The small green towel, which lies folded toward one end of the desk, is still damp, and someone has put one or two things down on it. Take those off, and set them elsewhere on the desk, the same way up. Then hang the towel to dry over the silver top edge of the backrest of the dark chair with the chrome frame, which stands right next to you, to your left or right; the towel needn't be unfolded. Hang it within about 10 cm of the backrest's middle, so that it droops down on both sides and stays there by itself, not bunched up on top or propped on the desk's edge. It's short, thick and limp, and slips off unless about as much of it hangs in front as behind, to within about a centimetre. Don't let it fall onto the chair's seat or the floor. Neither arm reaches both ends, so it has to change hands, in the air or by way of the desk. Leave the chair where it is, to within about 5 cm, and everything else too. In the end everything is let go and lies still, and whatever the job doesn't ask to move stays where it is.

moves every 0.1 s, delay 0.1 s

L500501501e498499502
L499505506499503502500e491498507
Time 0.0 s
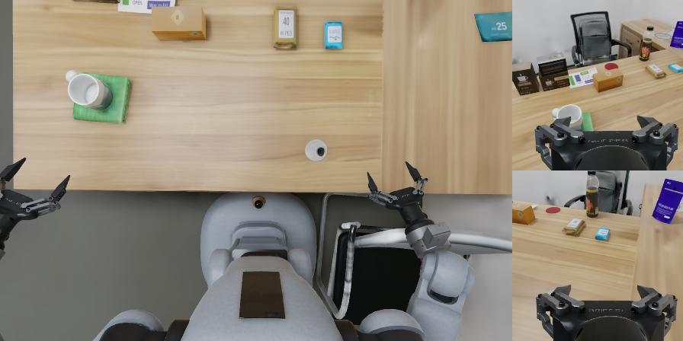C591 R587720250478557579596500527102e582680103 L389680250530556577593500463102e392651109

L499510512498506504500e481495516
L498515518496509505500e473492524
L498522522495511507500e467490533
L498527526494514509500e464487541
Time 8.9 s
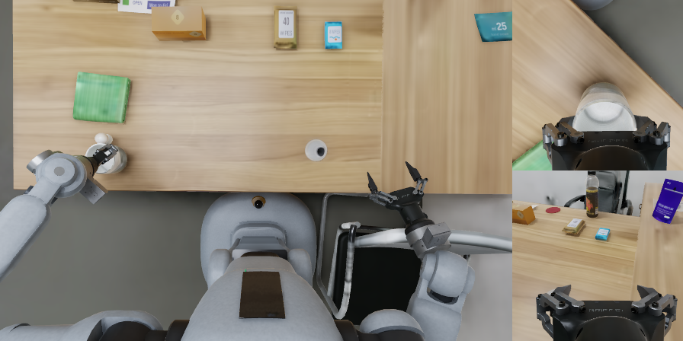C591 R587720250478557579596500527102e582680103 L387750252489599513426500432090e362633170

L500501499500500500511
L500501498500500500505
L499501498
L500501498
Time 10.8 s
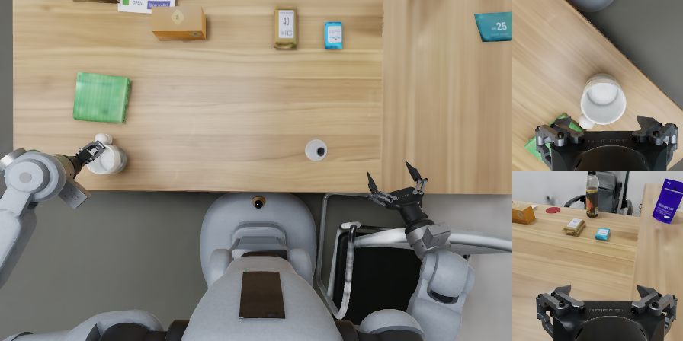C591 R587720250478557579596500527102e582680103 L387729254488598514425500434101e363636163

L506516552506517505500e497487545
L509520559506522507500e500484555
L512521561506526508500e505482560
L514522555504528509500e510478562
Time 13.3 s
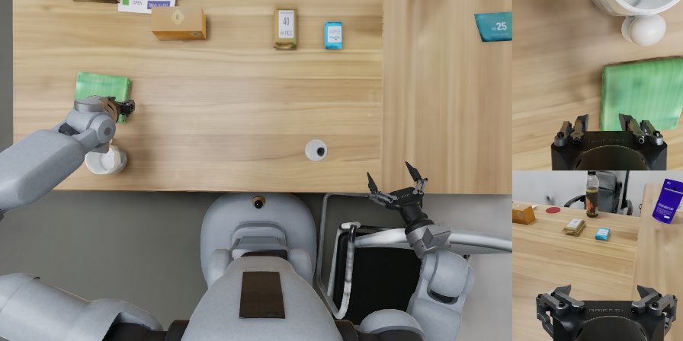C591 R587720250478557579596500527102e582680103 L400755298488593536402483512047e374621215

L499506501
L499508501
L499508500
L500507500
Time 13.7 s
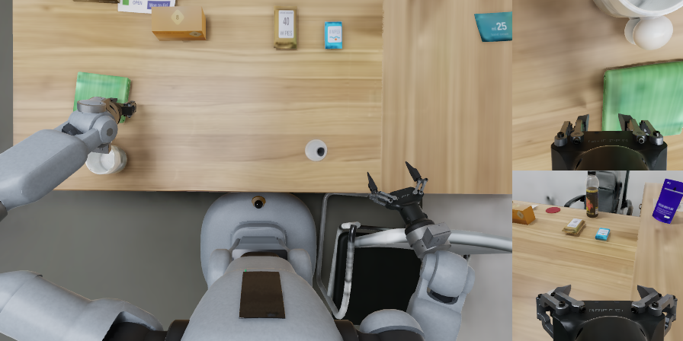C591 R587720250478557579596500527102e582680103 L399758298488593535402483512047e375622216

L500506501
L500506501
L500505501
L500503500500500500460
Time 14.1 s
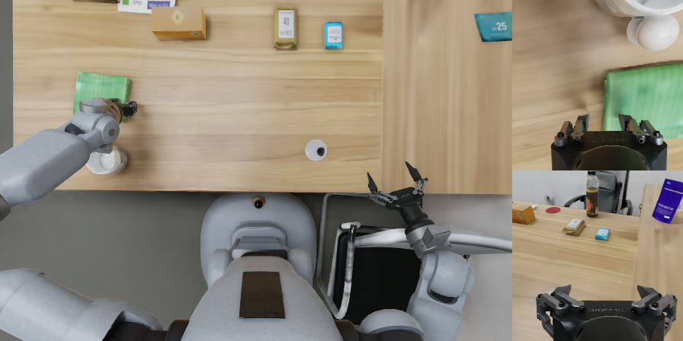C591 R587720250478557579596500527102e582680103 L399759299488593536402483512047e375623218

L500502499500500500460
L501502498499500500464
L501503497499500500483
L501502498499500500492
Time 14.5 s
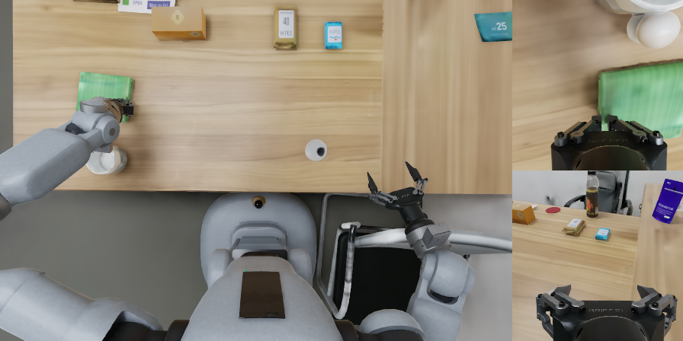C591 R587720250478557579596500527102e582680103 L399760299488592536402483512009e375623218

L500502498500500500492
L500501498500500500492
L500501498
hold
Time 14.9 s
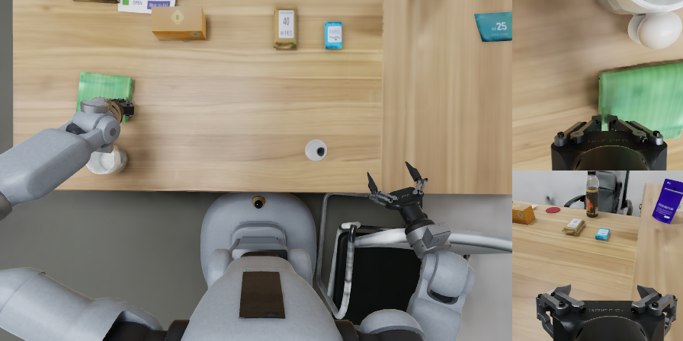C591 R587720250478557579596500527102e582680103 L399760299488592536402483512009e375623218

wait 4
L500491500
L500482500
L500485503
L501492506
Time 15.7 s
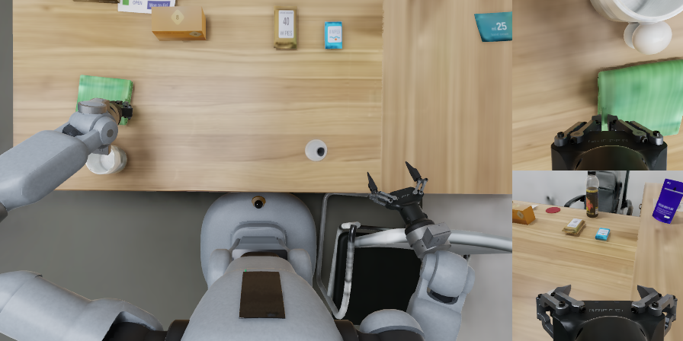C591 R587720250478557579596500527102e582680103 L399757297488593535402483513009e374622216

L501497504
L500497505
L500497505
L500497504
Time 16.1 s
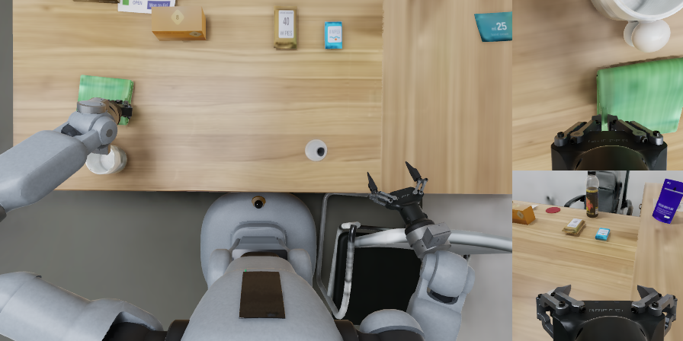C591 R587720250478557579596500527102e582680103 L399756297488593535402483513009e374621215

L500497504
L500498503
hold
hold
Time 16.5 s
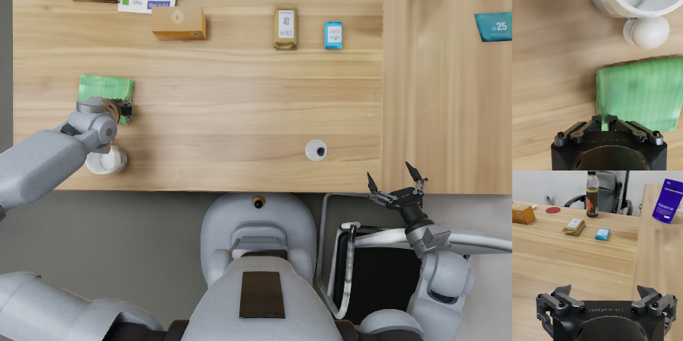C591 R587720250478557579596500527102e582680103 L399756298488593536402483512009e374621216

hold
L506500500
L512500499
L517501497
L518502495
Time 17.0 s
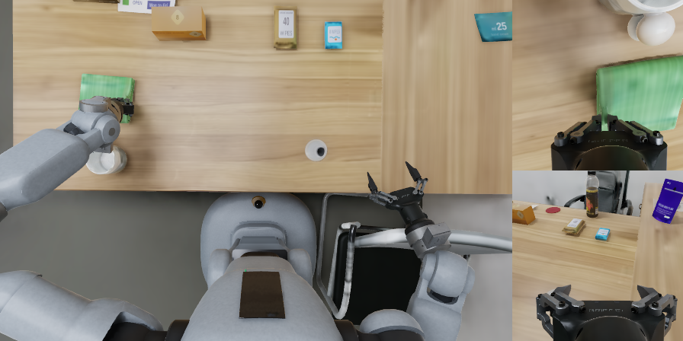C591 R587720250478557579596500527102e582680103 L402755299488592536402482512009e375621217

L517501496
L517501496
L516501497
L517502496
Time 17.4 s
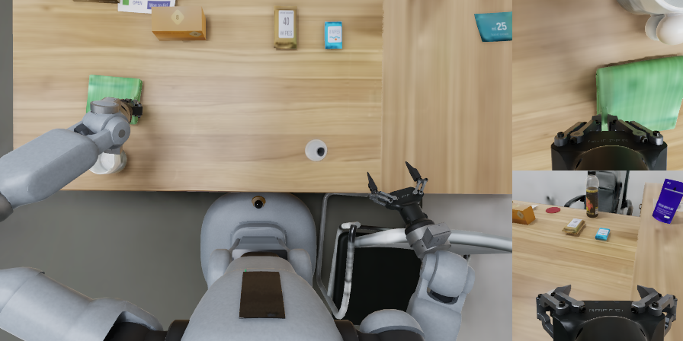C591 R587720250478557579596500527102e582680103 L408755298488592536402482512009e376621219

L517502496499501500492
L517502496
L516501497
L516501497
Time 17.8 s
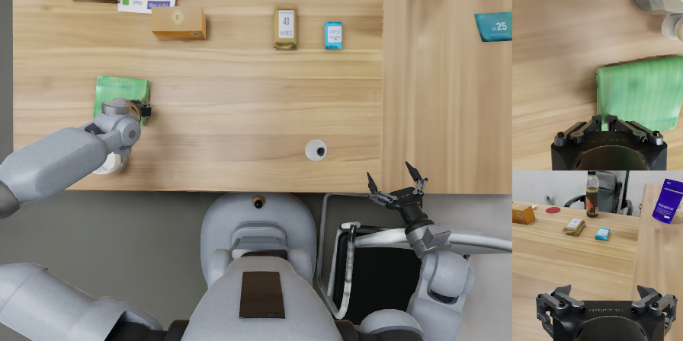C591 R587720250478557579596500527102e582680103 L414755297488593536402482512009e378621222

L517501496500502500492
L517502496
L516502496
L516501496
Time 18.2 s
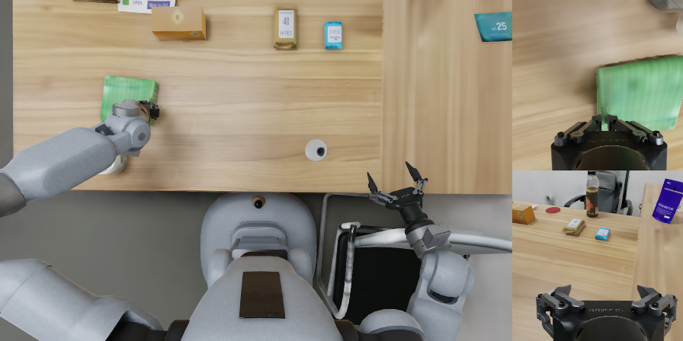C591 R587720250478557579596500527102e582680103 L419755297488592536403482513009e380622225

L517501496
L517502496
L517502496
L516501496
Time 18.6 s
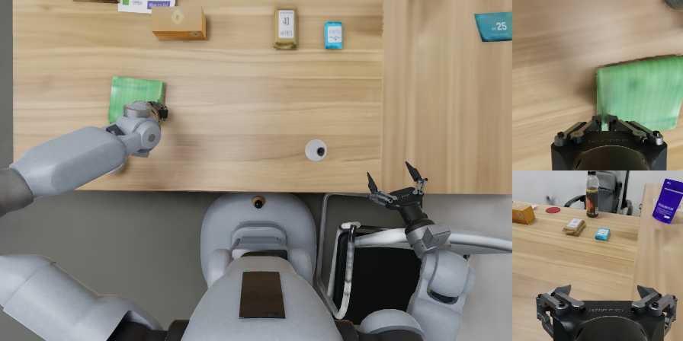C591 R587720250478557579596500527102e582680103 L425755296488592536403482513009e383622228

L516501496
L516501497
L516502496
L516502496499502500492
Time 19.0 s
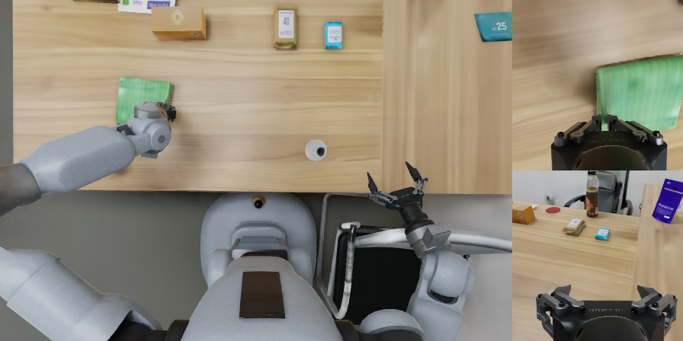C591 R587720250478557579596500527102e582680103 L431755296488592537403482513009e386622231

L516502496
L516501496
L517501496
L516501496
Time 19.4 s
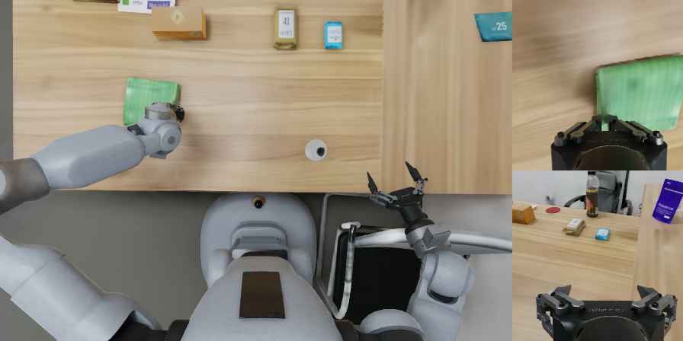C591 R587720250478557579596500527102e582680103 L438755295488592536403482515009e389623235

L516501496
L515501496
L516502496
L516502496e512497510
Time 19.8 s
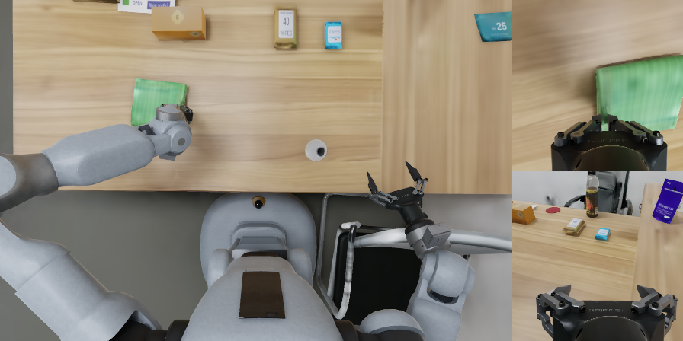C591 R587720250478557579596500527102e582680103 L443755294488592536403482515009e392624238

L516501496e513496510
L515500497
L514501497
L516501497500501499492
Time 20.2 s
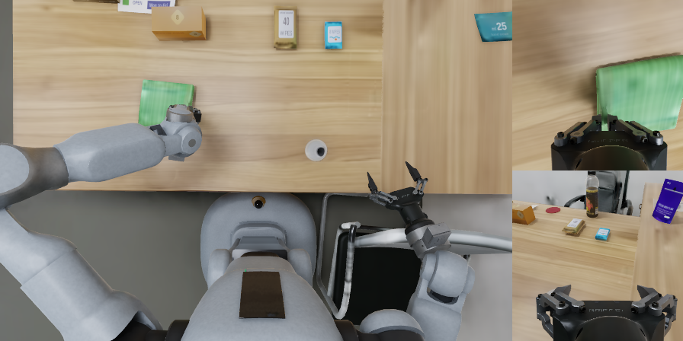C591 R587720250478557579596500527102e582680103 L450755294488592536403482515009e397623242

L515501496
L515501496
L516502496e515497510
L516502496e516496511
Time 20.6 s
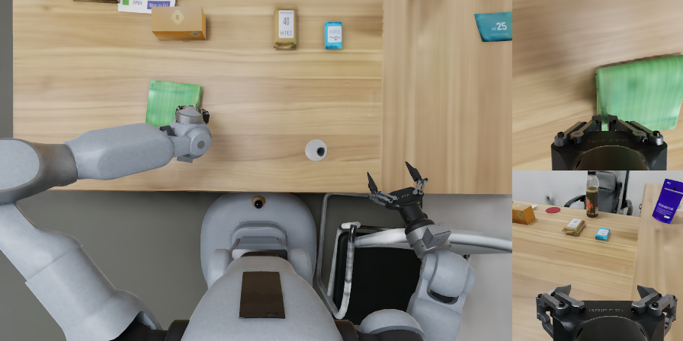C591 R587720250478557579596500527102e582680103 L455755293489593536403483515009e400624244

L515500497500502501492
L513500498
L514501497
L514502497
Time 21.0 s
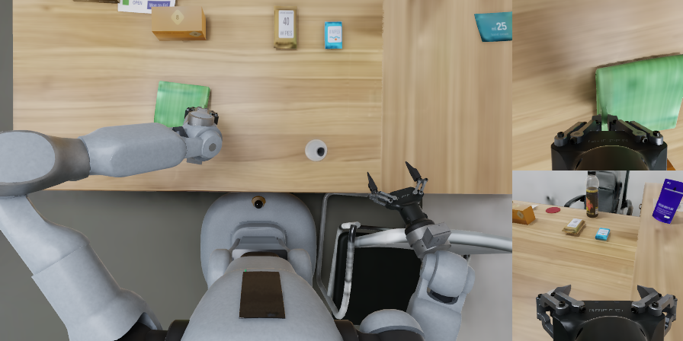C591 R587720250478557579596500527102e582680103 L462755292489592537403482516009e406623248

L515502497
L515502497e515497508
L515502497e516496508
L514501498
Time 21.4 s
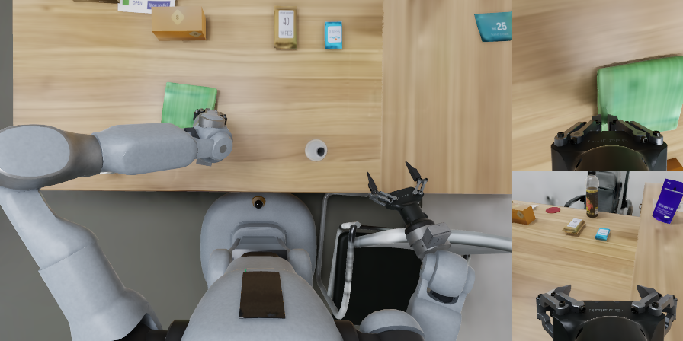C591 R587720250478557579596500527102e582680103 L468756291489593536403482517009e411624250

L513501499
L514502498
L515502497
L515503497e516497506
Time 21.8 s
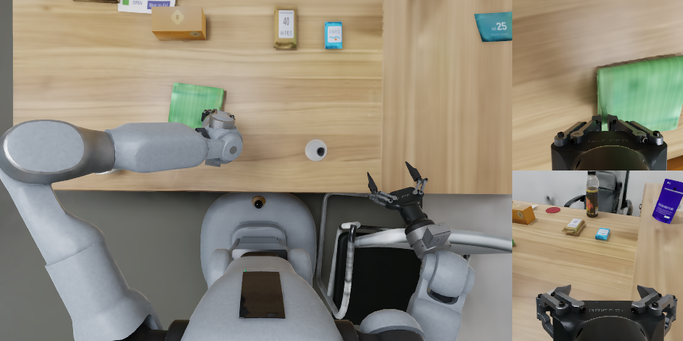C591 R587720250478557579596500527102e582680103 L473756290489592537403482516009e416624253

L515503497e518496506
L514502498
L513502498
L513502497
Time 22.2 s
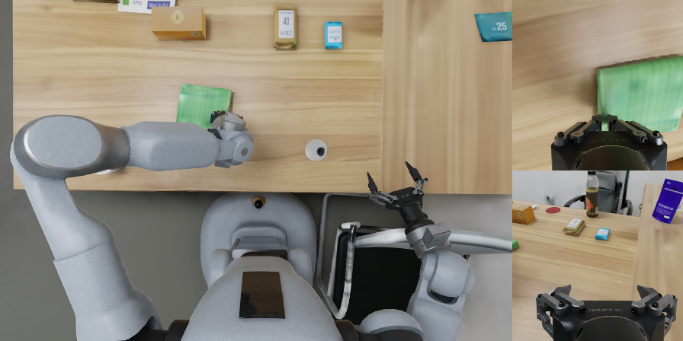C591 R587720250478557579596500527102e582680103 L479757290489592537403482516009e423624255

L514503497
L515504497
L515504497e515501504
L514504497e514500504
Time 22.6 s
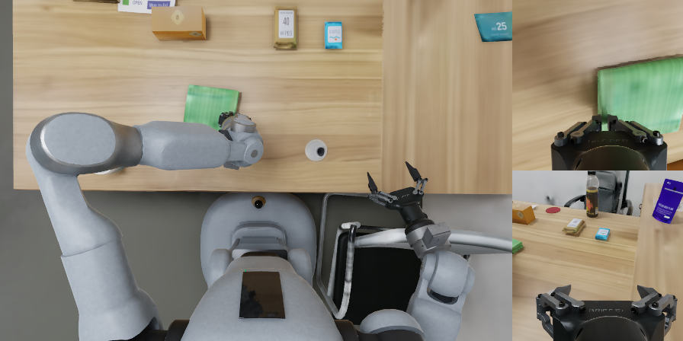C591 R587720250478557579596500527102e582680103 L484758289489592537403482516009e427626256

L514504498
L513504497
L514504496
L508502498499501499532
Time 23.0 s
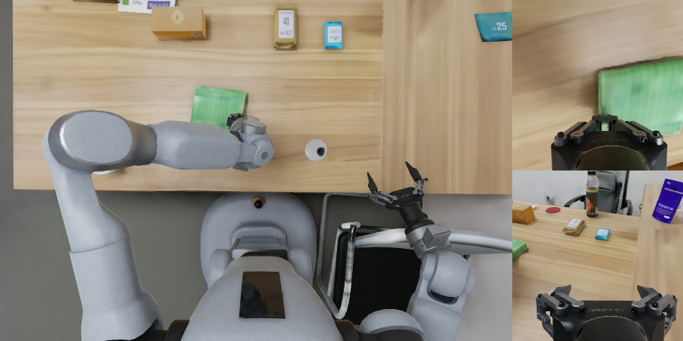C591 R587720250478557579596500527102e582680103 L491759288489592537403482516009e432627258

L503502499499501499532
L499501499500500500526
L498501499500500500509
hold
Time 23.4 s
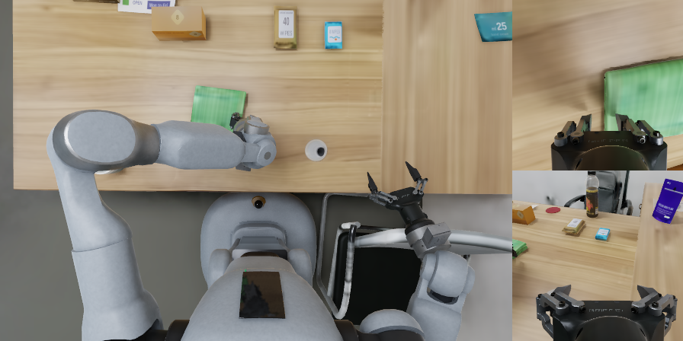C591 R587720250478557579596500527102e582680103 L492759288490593536403483517039e433627258

hold
hold
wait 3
L499480500
L498460500
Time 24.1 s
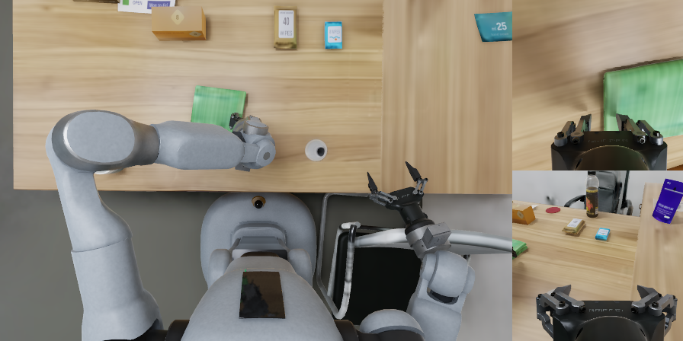C591 R587720250478557579596500527102e582680103 L491758287490593536403483517039e432626257

L491452501
L481457498
L472461496
L471462496
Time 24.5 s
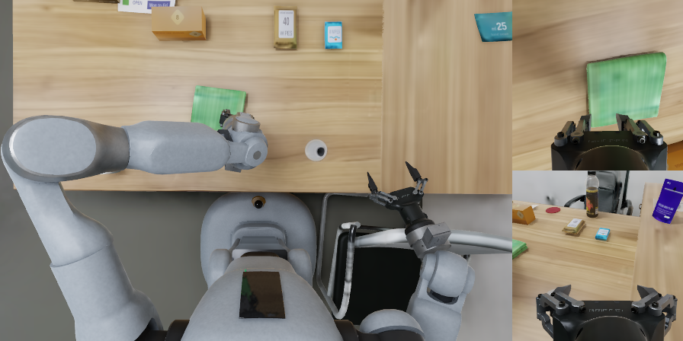C591 R587720250478557579596500527102e582680103 L483739287490593536403483517039e421612252

L469462496
L469462495
L469462496e462481471
L469463496e462484468
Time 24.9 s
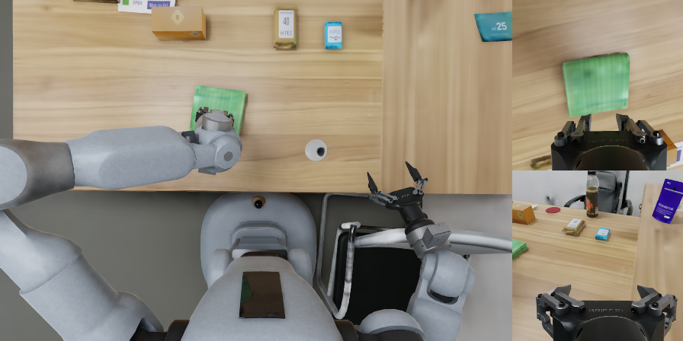C591 R587720250478557579596500527102e582680103 L472725286490593536403483517039e407603243

L469462497
L469461497
L482477498
L496493500
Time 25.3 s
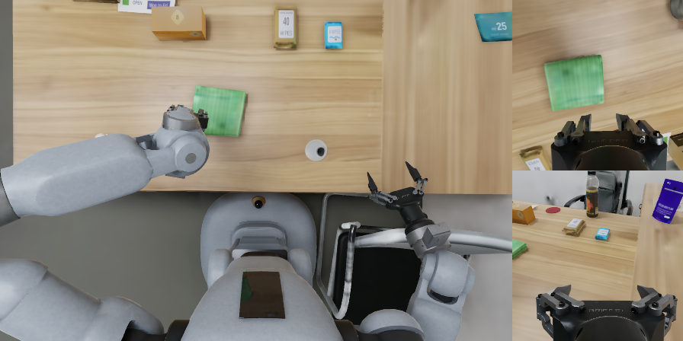C591 R587720250478557579596500527102e582680103 L459710285490593536403483517039e393597230

hold
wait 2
Re502500500
R502501501500499498500e506498501
R504503502499497496500e514496502
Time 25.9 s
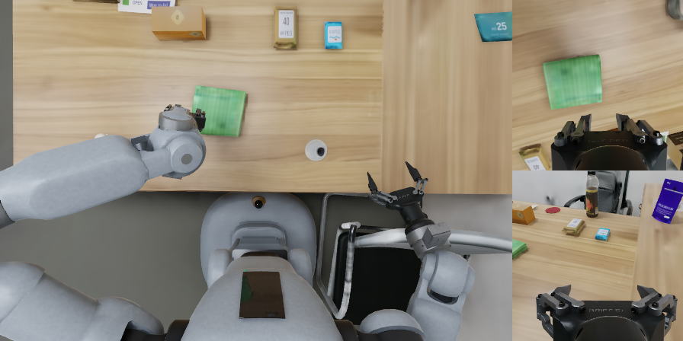C591 R588720251478557579596499527102e583680103 L459710285490593536403483517039e392597229

R506505502499495495500e521493504
R509506503499494493500e527490505
R511508504498493491500e533488507
R512508507498492489500e538485511
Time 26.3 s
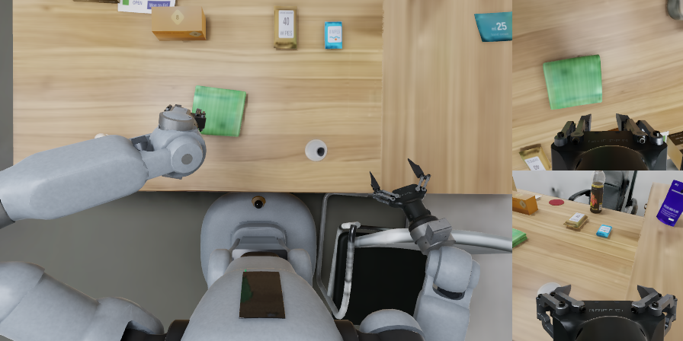C591 R590722252477560576593490536102e594676106 L459710285490593536403483517039e392597229

R513508509499490488500e542482514
R513508510499488488500e545479518
R514508512498487486500e548476523
R514507516499486485500e549473529
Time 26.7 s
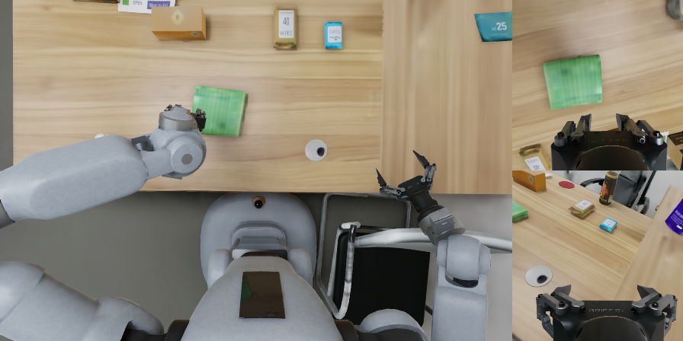C591 R595724256476565572585477548102e609669112 L459710285490593536403483517039e392597229

R511505519499485485500e549470534
R510505521499484484500e548467540
R506504525500482484500e545465546
R502504527500481484500e542463553
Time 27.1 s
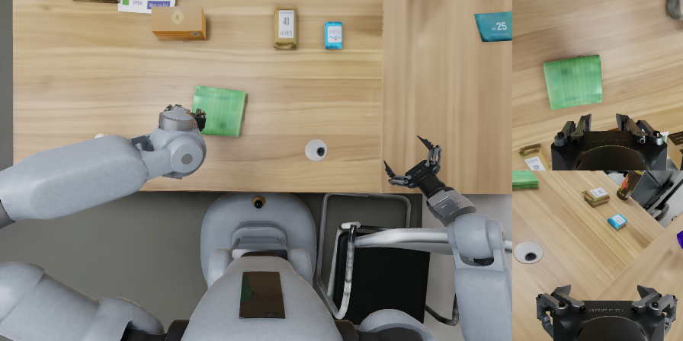C591 R599726264475570567565461565102e628657126 L459710285490593536403483517039e392597229

R498503530500480484500e537462559
R492503532500479484500e531462564
R487503534501478485500e524462568
R480504533501477486500e517462572
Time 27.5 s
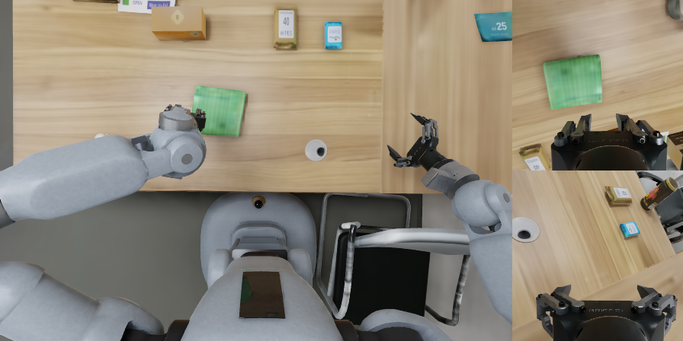C591 R596726277473576560533449579102e642642150 L459710285490593536403483517039e392597229

R474505533501476486500e509464575
R467505533501475486500e501466577
R460506531501475487500e493469579
R455507529501475488500e485471577
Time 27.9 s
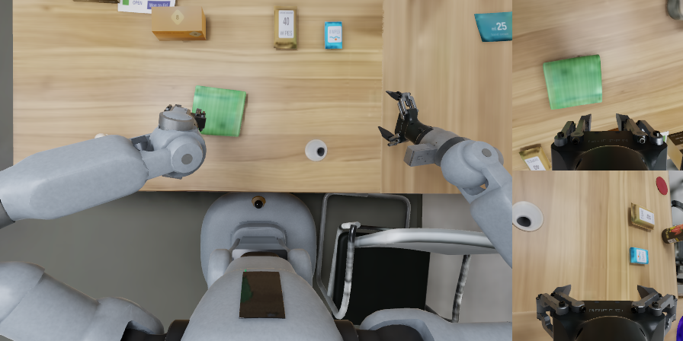C591 R584728290469580551493445583102e645628180 L459710285490593536403483517039e392597229

R449508526502474490500e477475575
R444510521501474491500e470478572
R441513515501475491500e464482569
R437513511501475492500e459486564
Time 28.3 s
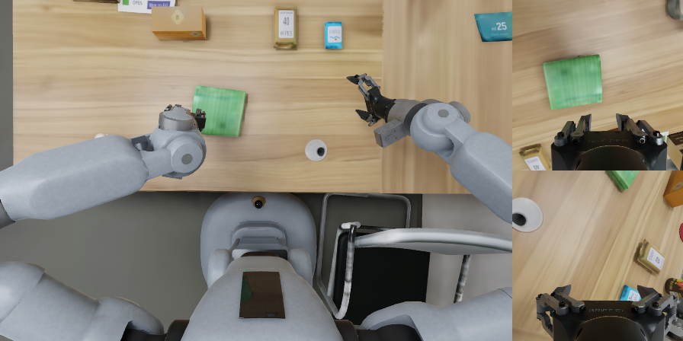C591 R559732301463585539452447570102e634617213 L459710285490593536403483517039e392597229

R435514504500476493500e455489559
R435515501501477494500e452492553
R435515495501477495500e450495547
R438515490500478496500e450497541
